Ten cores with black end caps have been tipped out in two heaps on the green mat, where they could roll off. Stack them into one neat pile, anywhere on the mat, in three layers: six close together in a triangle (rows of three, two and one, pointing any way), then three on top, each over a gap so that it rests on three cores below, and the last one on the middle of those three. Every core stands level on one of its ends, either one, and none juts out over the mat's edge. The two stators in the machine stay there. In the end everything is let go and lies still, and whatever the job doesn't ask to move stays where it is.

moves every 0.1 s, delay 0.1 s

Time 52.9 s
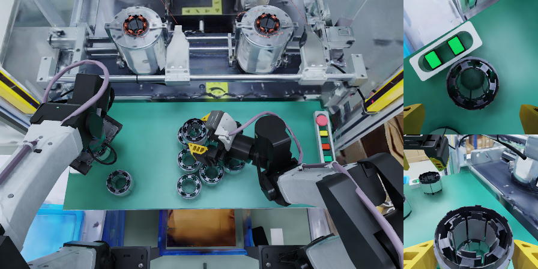C570 R497657315412524540541500591060 L437661308470594517551501586081

R496499496499498502490
R498499498
hold
hold
hold
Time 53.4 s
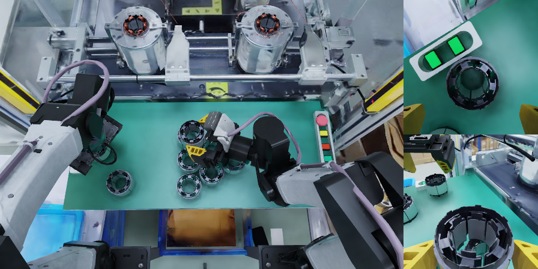C570 R496656314410523538540502592060 L437661308470594517551501586081

hold
R503506499 L498514495498499500500
R506511498 L496528491496499500500
R508516497 L493536490495500500500
R508517497 L491540488493500500500
R508513499 L492533491495501500500
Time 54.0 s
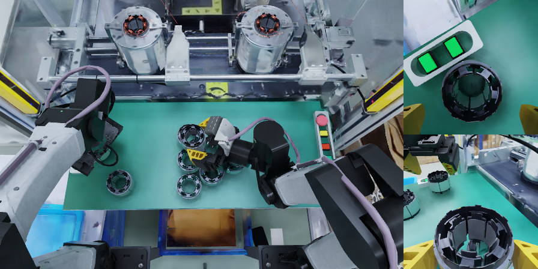C570 R497659312410522537539502592060 L436666309470594517550500587081

R508510501 L494528492495502500500
R506505502 L495523490495502500500
R505502503 L497519490495502500500
R502501501 L497508497498502500500
R500501499502500500490 L498499506501502500500
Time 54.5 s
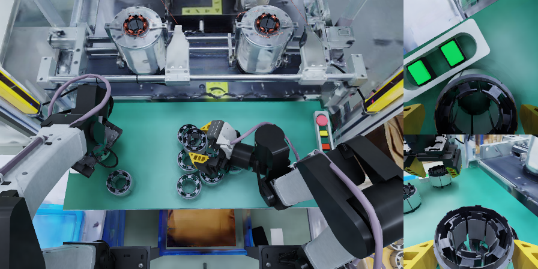C570 R498662312410522537538503592060 L434672309471594516550500587081

R500501499502500499517 L498499506502501500460
R501502501501500499517 L499499506502501500460
R501502501501500499515 L498500503501501501460
R501502501 L498500502500501501460
R502503501 L498500502500501501460
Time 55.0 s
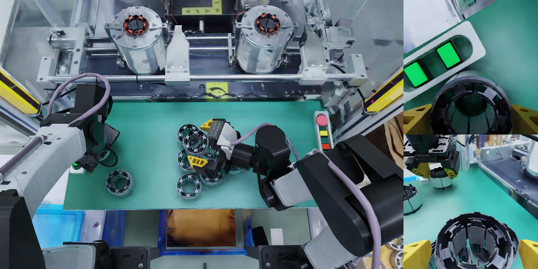C570 R498661311409521536538502593075 L434672310471594517550499587060

R502503502 L498500502500501501460
R507489504501502498500 L498489501
R512475507502503498500 L497479500
R523458506504504495500 L503463500502504501490
R533452505504503491500 L509451502505506501490
